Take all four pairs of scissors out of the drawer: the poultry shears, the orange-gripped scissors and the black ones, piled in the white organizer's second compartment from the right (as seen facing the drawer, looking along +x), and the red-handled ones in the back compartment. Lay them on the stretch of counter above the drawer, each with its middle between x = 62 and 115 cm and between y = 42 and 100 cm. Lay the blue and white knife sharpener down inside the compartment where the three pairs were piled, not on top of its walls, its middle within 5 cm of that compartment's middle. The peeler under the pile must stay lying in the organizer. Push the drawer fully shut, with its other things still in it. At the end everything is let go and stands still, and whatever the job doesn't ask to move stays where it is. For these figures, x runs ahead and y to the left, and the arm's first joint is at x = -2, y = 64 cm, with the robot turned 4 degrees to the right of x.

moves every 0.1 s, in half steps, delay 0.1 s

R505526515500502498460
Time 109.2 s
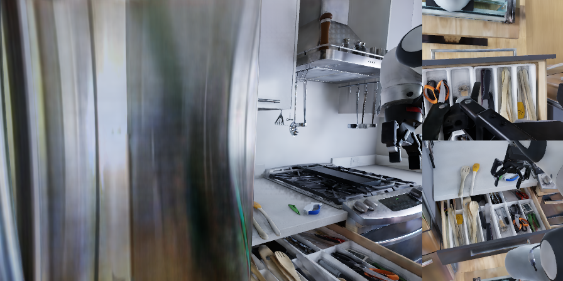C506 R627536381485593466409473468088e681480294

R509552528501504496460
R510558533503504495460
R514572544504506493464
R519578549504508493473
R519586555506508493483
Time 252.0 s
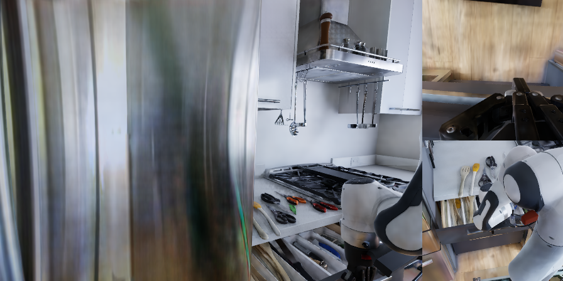C506 R612634390506600498408505460000e655477339

R452504615516496511500
R456504607514496509500
R454504613514498509500
R452504617514498511500
R455504609514498511500
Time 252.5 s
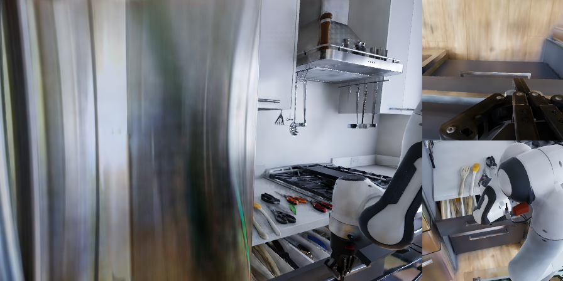C506 R605634404499600506408502460000e651479345

R452504613514498511500
R452506617514498511500
R454506605512498511500
R451508608514498511500
R449508612514498511500
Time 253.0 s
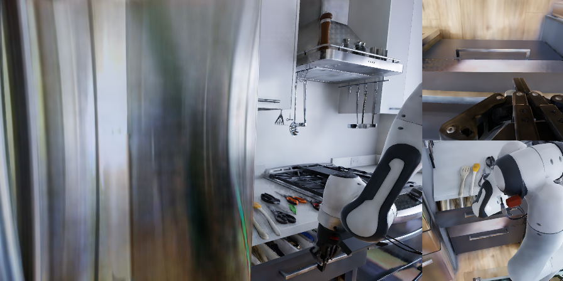C506 R599633420492599513408498460000e647483352

R453508603512498511500
R453508599512498511500
R457508591513498509500
R461508582511498508500
R466510569509498506500
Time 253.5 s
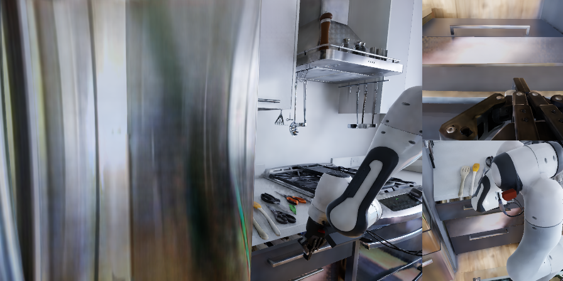C506 R593633433486597520408495460000e644487358

R470510557505498505500
R474510550
R477510544
R480510537
R481510535
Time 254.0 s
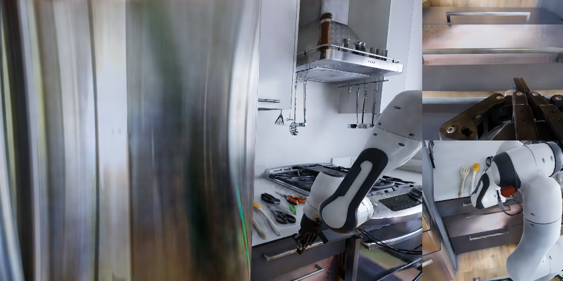C506 R591633440484596523408494460000e643489362

R481510533
R481510535
R481510535
R481510531
R485510525
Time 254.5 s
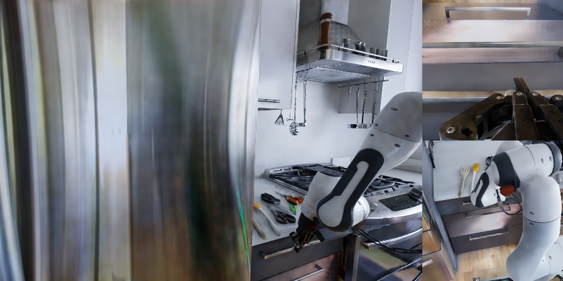C506 R589633443483596523408494460000e642490364

R486510520
R489510516
R489510514
R489510514
R489510512
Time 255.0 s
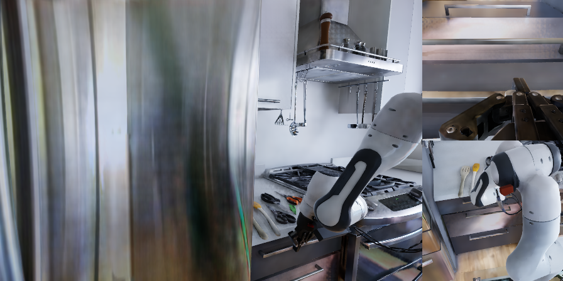C506 R589633444483596524409494460000e642491364

R492508511
R494506507
R495504505
R495500505
R497498505
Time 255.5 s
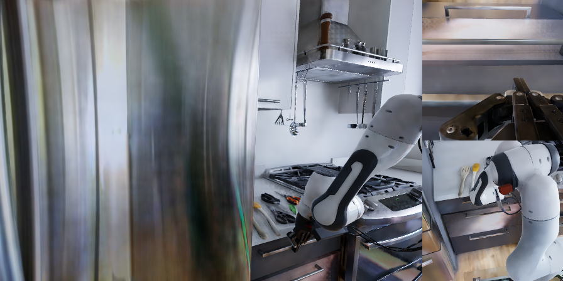C506 R588635445484596522409494459000e641492365

R497498505
R497498505
R497498505
R497498505
R497498505
R497498505
R497498505
R505488485
R516478462
R527448436493500494540
R538418412486500489540
R549390388477500483540
R547406399483502484540
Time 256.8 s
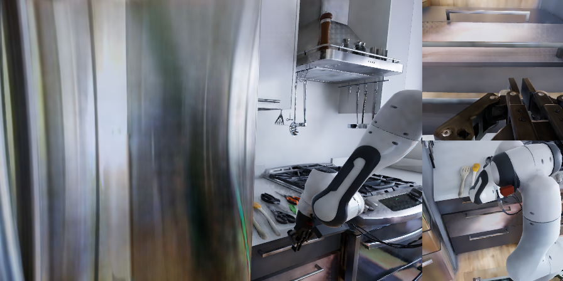C506 R589630442486597519409495459016e643489362

R554400395481504484540
R558414397481506484540
R560422398479506481540
R549444418487506485540
R541468437492506490534
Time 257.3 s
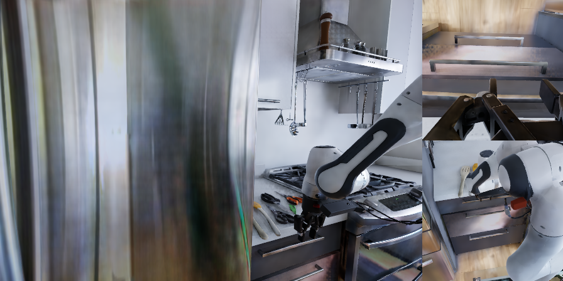C506 R593613431494600507409497458059e651480348

R534490452495506493525
R533504458497504493517
R530508463497504493508
R530506465499504494500
R524502470499504496500
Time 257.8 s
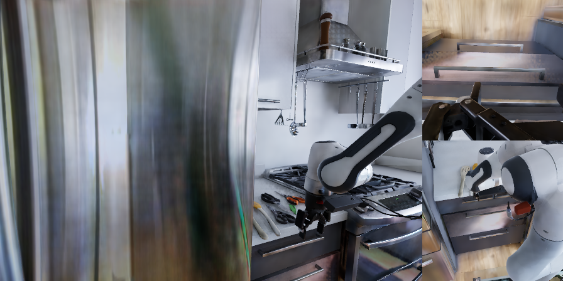C506 R595611427496600504409498459088e654479344

R517496477
R511494486
R505494495
hold
hold
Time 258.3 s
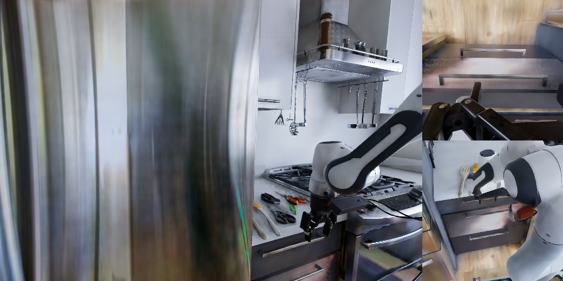C506 R598611423497600504408499460088e655477342

R497504504
R497504504
R497504504
R497504504
R497504504
R497504504
R497504504
R497504504
R497504504
R497502505
R497500505
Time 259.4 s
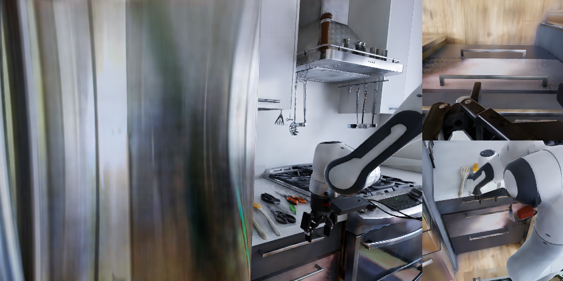C506 R598611423497600504408499460088e655477341

R497498505
R497498504
hold
hold
hold
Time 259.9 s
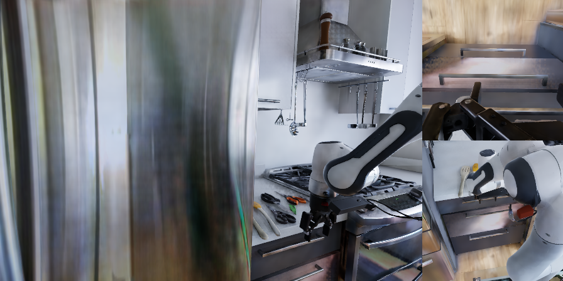C506 R597611424497600504408499460088e655478342

hold
hold
hold
hold
hold
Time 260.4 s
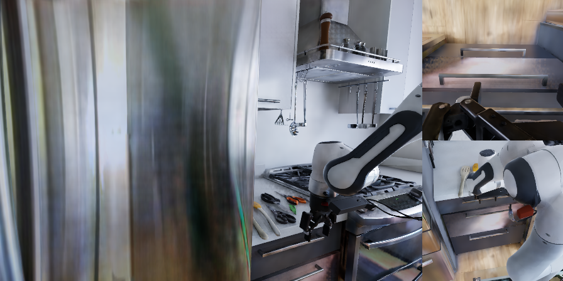C506 R597611424497600504408499460088e655478342

hold
hold
hold
hold
hold
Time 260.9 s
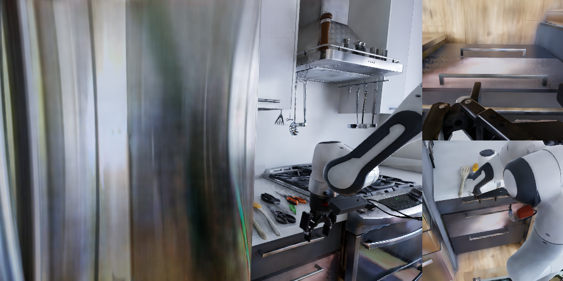C506 R597611424497600504408499460088e655478342

done
